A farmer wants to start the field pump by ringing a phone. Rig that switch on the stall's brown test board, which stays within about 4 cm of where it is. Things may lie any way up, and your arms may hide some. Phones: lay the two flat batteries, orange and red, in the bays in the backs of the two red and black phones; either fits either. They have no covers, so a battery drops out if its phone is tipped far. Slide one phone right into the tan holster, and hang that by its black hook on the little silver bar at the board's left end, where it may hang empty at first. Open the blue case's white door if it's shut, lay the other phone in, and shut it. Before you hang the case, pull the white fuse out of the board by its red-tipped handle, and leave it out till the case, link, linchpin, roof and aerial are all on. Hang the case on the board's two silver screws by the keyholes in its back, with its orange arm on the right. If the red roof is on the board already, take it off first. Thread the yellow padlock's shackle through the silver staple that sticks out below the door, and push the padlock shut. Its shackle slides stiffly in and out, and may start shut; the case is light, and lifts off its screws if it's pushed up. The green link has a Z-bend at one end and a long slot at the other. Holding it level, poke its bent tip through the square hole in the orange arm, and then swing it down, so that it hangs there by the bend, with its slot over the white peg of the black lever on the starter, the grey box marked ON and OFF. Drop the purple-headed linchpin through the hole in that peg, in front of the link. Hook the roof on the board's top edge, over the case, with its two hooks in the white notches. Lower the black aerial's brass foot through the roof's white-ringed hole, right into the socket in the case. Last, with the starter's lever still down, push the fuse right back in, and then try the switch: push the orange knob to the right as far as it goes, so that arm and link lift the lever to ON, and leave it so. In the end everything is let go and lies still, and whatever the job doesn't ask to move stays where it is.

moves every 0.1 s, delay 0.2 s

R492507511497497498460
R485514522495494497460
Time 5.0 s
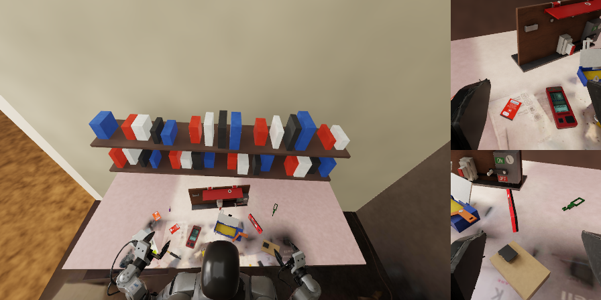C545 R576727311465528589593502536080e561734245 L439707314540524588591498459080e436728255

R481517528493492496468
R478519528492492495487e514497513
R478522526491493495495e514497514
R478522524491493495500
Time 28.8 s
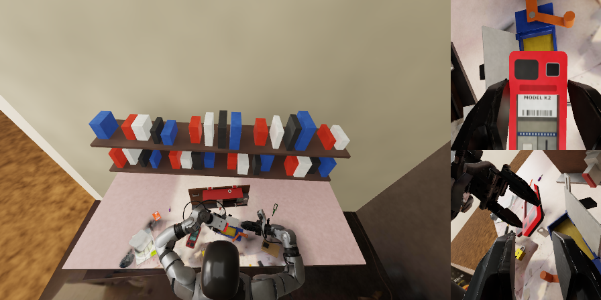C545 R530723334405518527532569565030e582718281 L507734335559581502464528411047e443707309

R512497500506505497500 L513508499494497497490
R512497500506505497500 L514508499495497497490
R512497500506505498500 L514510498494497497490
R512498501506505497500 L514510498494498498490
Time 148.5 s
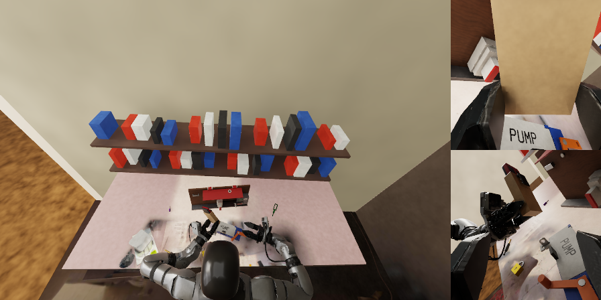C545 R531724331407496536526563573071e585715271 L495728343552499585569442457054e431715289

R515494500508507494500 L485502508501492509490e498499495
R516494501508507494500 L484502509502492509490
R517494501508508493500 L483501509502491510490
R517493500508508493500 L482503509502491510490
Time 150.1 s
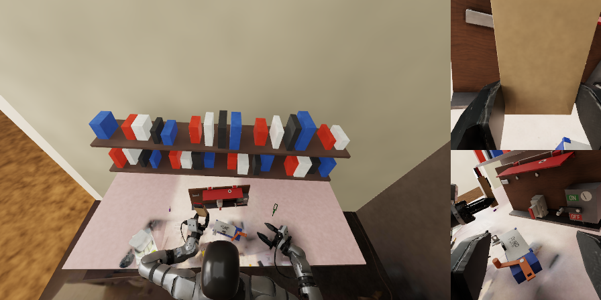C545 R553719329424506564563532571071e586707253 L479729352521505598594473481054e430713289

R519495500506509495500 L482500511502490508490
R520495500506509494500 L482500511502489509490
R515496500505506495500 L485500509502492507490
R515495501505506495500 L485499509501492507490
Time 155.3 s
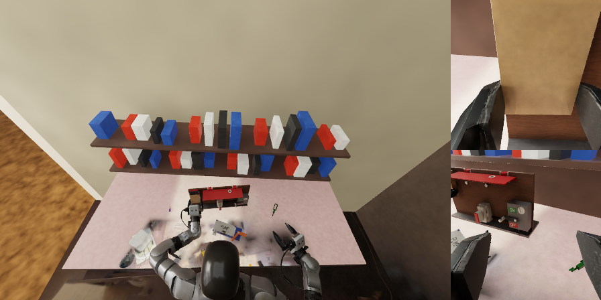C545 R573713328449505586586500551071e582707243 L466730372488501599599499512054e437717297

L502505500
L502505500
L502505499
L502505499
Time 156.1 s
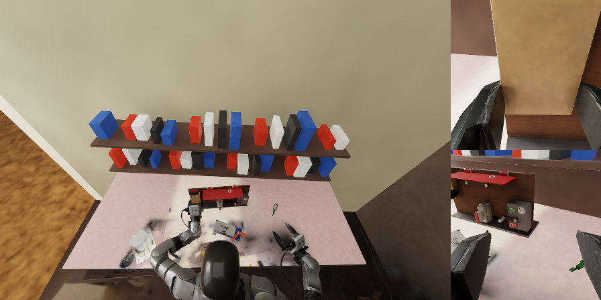C545 R573713328449505586586500551071e582707243 L466731373488502599599499512054e437718298

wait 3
L500500501
L501501501
L500503501
L499504501
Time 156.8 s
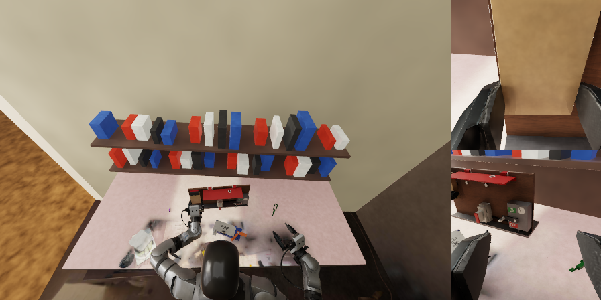C545 R573713328449505586586500551071e582707243 L466731372488502599599500512054e437718297

L499503501
L499503501
L499503500
L499503500
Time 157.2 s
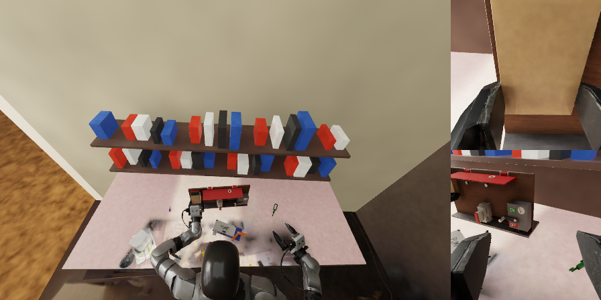C545 R573713328449505586586500551071e582707243 L467733373488502599599500512054e438719298

hold
hold
hold
hold
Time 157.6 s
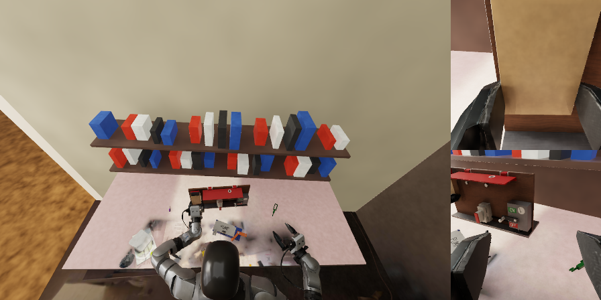C545 R573713328449505586586500551071e582707243 L466734373488502599599500512054e438720298

L499501500
L499503501
L499505501
L499505500
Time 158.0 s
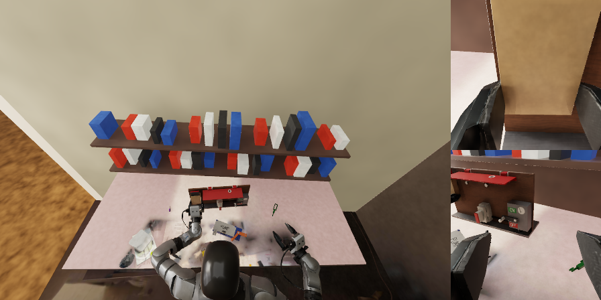C545 R573713328449505586586500551071e582707243 L466734373488502599599500512054e438720297

L499505500
L499505500
L500504500500500501490
L500506500
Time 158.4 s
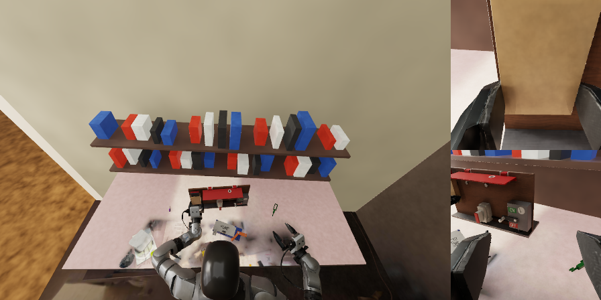C545 R573713328449505586586500551071e582707243 L466736373488502599599500512054e438721297

L499505500
L500504501
L499502500
hold
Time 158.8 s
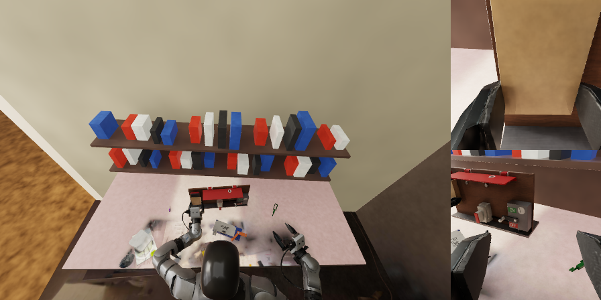C545 R573713328449505586586500551071e582707243 L466737373488501599599500512054e439722297

hold
hold
hold
L499501500500500501516
L499501500500500501516
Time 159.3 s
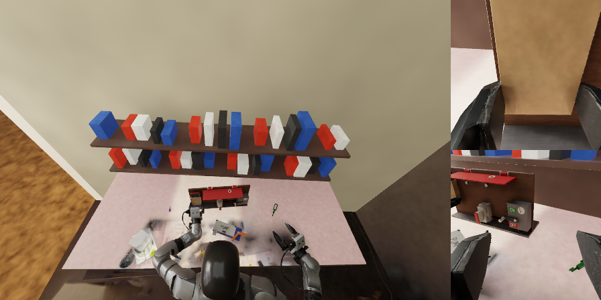C545 R573713328449505586586500551071e582707243 L466737373488501599599500512054e439722297

L499501500500500501511
hold
hold
hold
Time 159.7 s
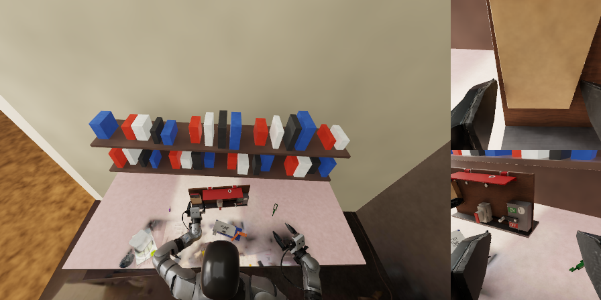C545 R573713328449505586586500551071e582707243 L466737373488501599599501512068e439722297

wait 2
L501500496
L502499492
L503498490
L503498490
L503499491
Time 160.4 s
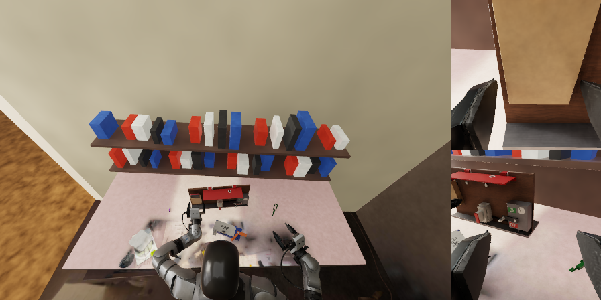C545 R573713328449505586586500551071e582707243 L466737371489501599599501511068e438722297

L503499492
L503499493
L502499494
L502499494
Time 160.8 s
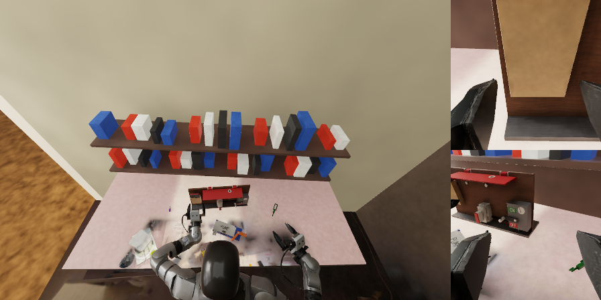C545 R573713328449505586586500551071e582707243 L466737368489501599599502511068e437721295

L502499494
L503499494
L502500494
L502500494
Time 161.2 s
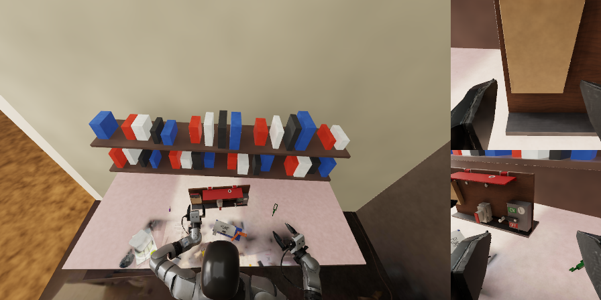C545 R573713328449505586586500551071e582707243 L467737367489501599599501511068e437721295

L502500494
L502499494
L502499494
L502500494
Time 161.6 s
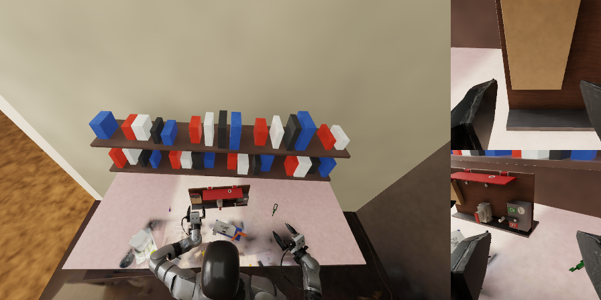C545 R573713328449505586586500551071e582707243 L467737365489501599599502511068e436721294

L502500494
L502500494
L502500496
L502500498
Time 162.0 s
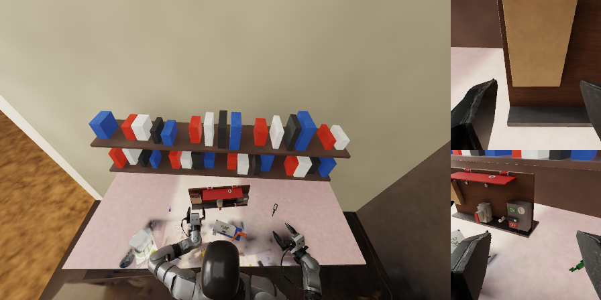C545 R573713328449505586586500551071e582707243 L467736363489501599599502511068e436721293

L501501498
L501501498
hold
hold
